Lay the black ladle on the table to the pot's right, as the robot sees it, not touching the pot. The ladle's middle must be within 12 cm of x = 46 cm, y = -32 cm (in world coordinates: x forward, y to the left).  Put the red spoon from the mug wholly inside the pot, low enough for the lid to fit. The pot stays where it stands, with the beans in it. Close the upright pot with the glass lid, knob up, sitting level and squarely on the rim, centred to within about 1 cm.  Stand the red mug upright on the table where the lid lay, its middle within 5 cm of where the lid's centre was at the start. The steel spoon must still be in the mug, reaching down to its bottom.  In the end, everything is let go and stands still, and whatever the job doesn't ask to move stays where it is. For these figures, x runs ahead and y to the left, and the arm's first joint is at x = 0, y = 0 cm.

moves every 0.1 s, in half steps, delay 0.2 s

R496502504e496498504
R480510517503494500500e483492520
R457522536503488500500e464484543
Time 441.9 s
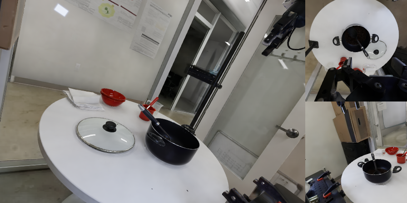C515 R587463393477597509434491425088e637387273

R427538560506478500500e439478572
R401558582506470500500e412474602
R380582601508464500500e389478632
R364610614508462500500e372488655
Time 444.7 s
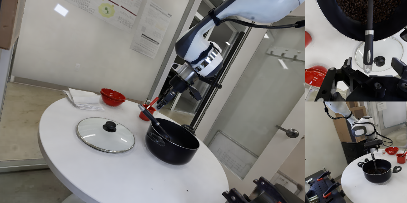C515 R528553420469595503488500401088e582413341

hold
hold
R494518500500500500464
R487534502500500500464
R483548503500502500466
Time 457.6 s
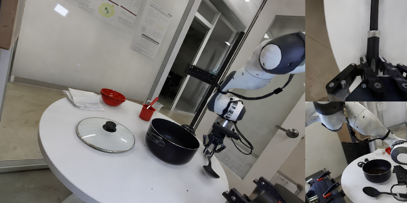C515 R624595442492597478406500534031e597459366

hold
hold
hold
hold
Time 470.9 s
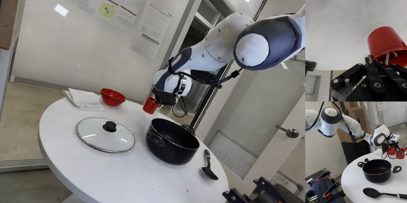C515 R539567485500586552405484528006e565465351

R497498506
R497498506
R497500506
R499500504
hold
R500502503
R503504503
R503504483497508494495
R502504463494514489495
R501516436493526485495
R503524419494532483495
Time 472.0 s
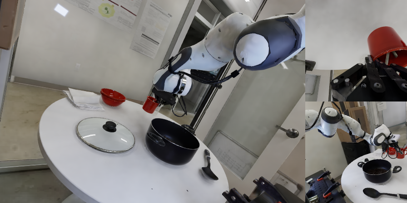C515 R539567485501586552406484528006e564465351

R506526422497530486495
R515534445500522489495
R522538469501516490495
R530536487501512493495
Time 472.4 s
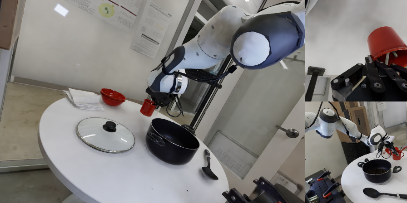C515 R536570477509587548408489538006e558465345

R528532497501510493495
R520526500503508494495
R511518503504506496495
R506514506503504497495
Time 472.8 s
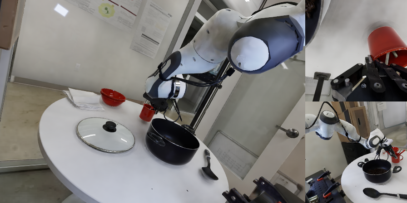C515 R538576472513588546410491543006e556468343

R504514507503504497495
R503516508504504499495
R504518510504504499495
R504516510504504499495
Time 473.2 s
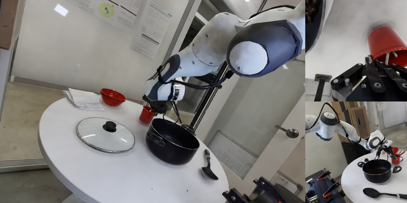C515 R539579472514588546410492543006e556470343

R504512510504504499495
R503506508504504499495e509508508
R504504507e507504507
R504504507
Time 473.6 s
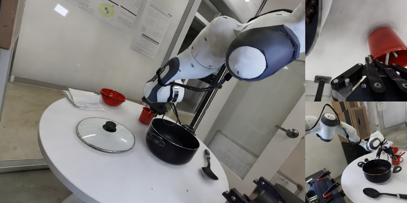C515 R539581472514588546410492543006e557471343

R503504506
R501504504
R500504503
hold
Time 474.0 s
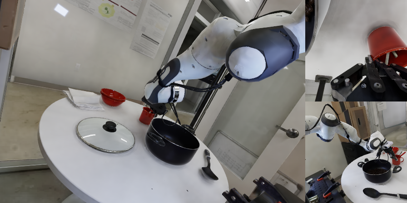C515 R539581473515587547411492544006e557472344

hold
hold
hold
hold
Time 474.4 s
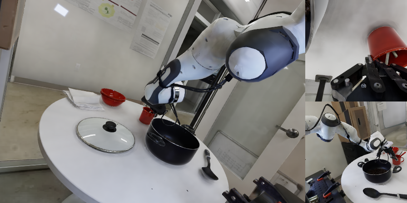C515 R539581473516587547411492545006e558472344

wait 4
R500502497499500499533
R500502497499500499533
R501502499499500499531
R503498500500500500522
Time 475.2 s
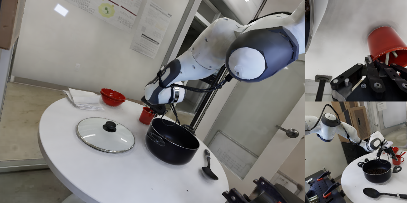C515 R539581473515587547411492544012e558472344

R501494501500500500513
R500492503
R500492503
R500492500
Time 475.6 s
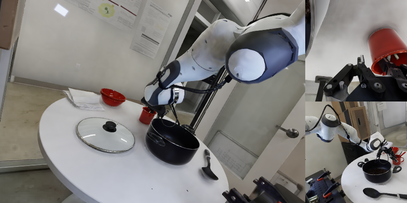C515 R539582473516587547411492544039e558473344

R501494499
R501494499
R501496499
R501496499
R501496499
R500484492
R498474484
R495448473
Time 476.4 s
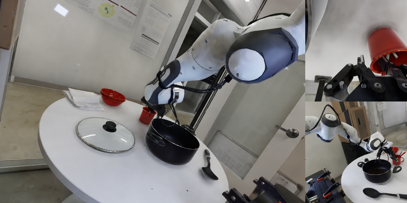C515 R539581473515587547411491544039e558472344

R494428460
R497398466500498503500
R504376476500496508500
R517388503502494521500
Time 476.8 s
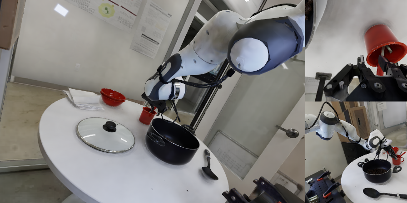C515 R537576473515587548411490545039e556468343

R526410522500494534500
R526448531499494535500
R524474532499494530500
R516490527500494523500
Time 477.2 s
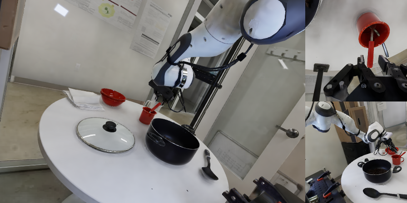C515 R537558475505586550412480543039e558453343

R503500520502494516500
R493504516502494513500
R489506511502496510500
R493506513502496510500
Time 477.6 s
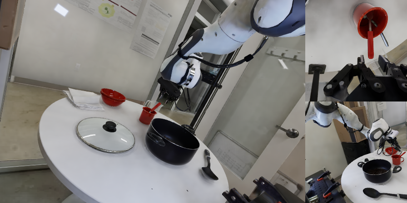C515 R542555480496586550414471542039e566448350

R496506516503496508500
R500506520503496508500
R503508520503498508500
R502508516502498507500
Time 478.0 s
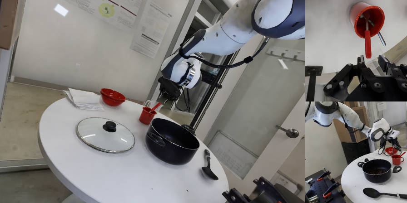C515 R541555482492586550414468541039e568449351

R500510511
R497512506
R497514503
R496514501
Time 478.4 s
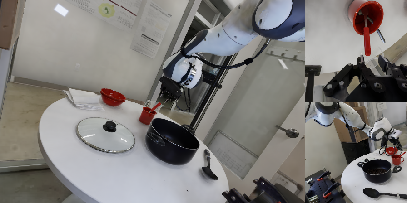C515 R542554484490586551415466540039e570449353

R499514501
R500514503
R501512504
R500508506
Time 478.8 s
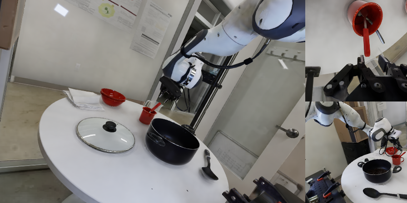C515 R541555484489586550415466540039e570449353

R499504504
hold
hold
hold
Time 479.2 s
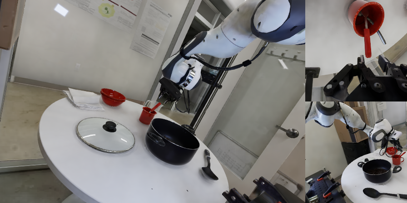C515 R541556484489585551415465539039e570450353

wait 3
R500514506500498500500
R497528511500494500500
R496540518501492499500
R495544523501490499500
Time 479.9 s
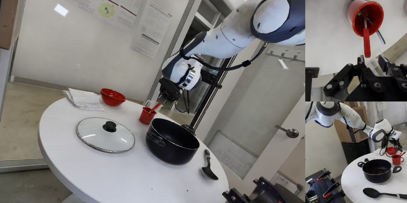C515 R541556485488585551415465539039e570451353

R493542524501490499500
R492534523501492499500
R492528520500492500500
R492518514500494500500
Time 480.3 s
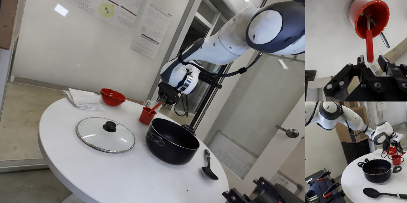C515 R541562486487585551414465536039e572456355

R492516511499494499500
R493516510499494499500
R492518509497492497500
R493522507497492497500
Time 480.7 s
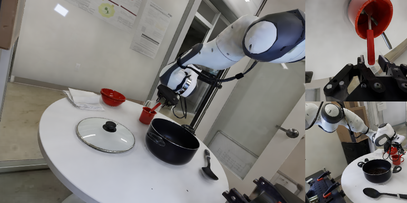C515 R541565489486584552413464534039e573462357

R494518506497494497500
R494514503497494497500
R496508501497496497500
R496506499496496499500
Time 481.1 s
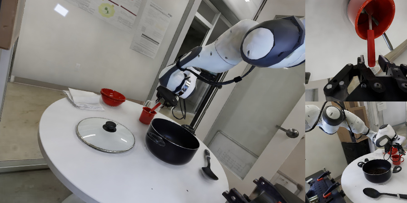C515 R540567490485584552413464532039e574465357

R496504499496496499500
R497504497494496497500
R499504499
hold
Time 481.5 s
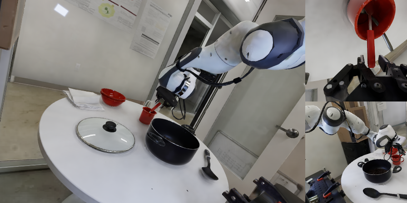C515 R540567490484584552412464532039e574466358

hold
hold
hold
hold
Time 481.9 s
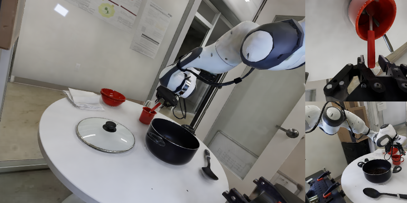C515 R540567490484585550411466531039e575466358

hold
hold
hold
R500500500500502500462
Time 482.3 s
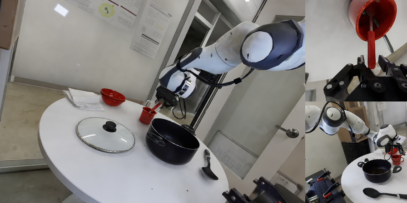C515 R540568490484585550411466531039e575466358

R501500499500500500462
R501500499501500499464
R501500499501500499474
R501500499501500499482
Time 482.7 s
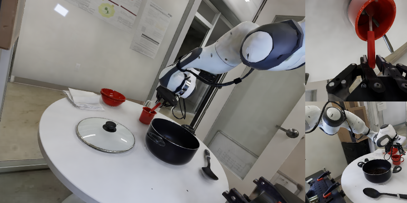C515 R539568490484585550412465531023e575466358

R501500499501500499482
R501500499501500499482
hold
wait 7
R506488503
